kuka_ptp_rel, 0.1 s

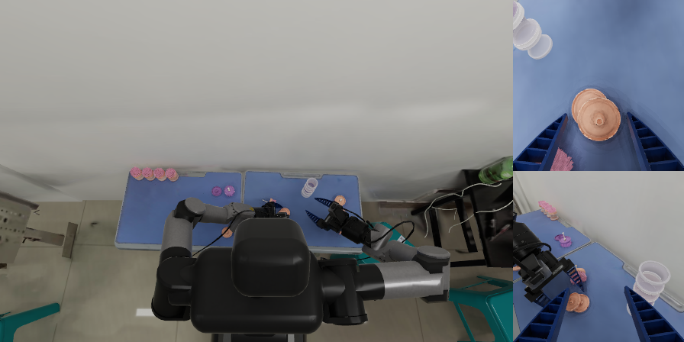R joints -9 -85 63 -102 144 38 103, 301 -243 199, 59 72 -37, 76 -64 -3, 66. L joints -61 21 -106 -75 0 13 43, 299 -117 22, 19 -65 -73, -98 -3 -22, 71. Camera 19 -4 1364, 36 0 -93, -1 -100 -1

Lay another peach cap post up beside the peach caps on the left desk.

R: GRIP(66.1)
L: PTP_REL {A1 -0.07, A2 0.04, A3 -0.03, A4 -0.13, A5 0.06, A6 0.15, A7 -0.02}
L: GRIP(29.8)
